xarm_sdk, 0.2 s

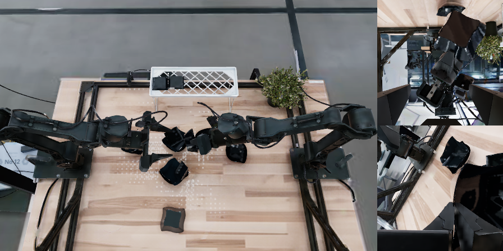R 25 -7 186, 6 86 -51, 54 -46 -71, 1. L 2 73 238, 3 -96 -28, 100 2 2, 79. Camera -303 10 1049, 41 0 -91, 0 -100 0
right.set_servo_cartesian([25.1, -7.5, 186.4, -126.1, -29.2, 15.5])
right.set_gripper_position(12)
left.set_servo_cartesian([1.8, 73.2, 238.4, 176.4, 73.4, 87.9])
left.set_gripper_position(837)

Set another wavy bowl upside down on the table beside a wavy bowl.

right.set_servo_cartesian([15.1, -4.7, 217.0, -113.2, -14.5, 4.9])
right.set_gripper_position(0)
left.set_servo_cartesian([-6.1, 78.5, 239.0, 182.1, 75.6, 92.7])
left.set_gripper_position(850)
